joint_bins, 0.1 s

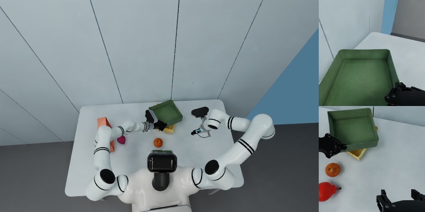R joints 65 35 -156 -119 86 51 52, 315 -265 252, 24 4 -97, 18 -98 0, 62. L joints -66 -98 166 47 1 19 -79, 444 -71 128, 29 -72 -63, -91 -41 4, 2. Camera -153 10 1371, 52 -3 -85, -8 -100 -1

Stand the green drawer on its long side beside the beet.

128 128 128 128 128 128 128 255 133 138 123 144 125 122 128 0
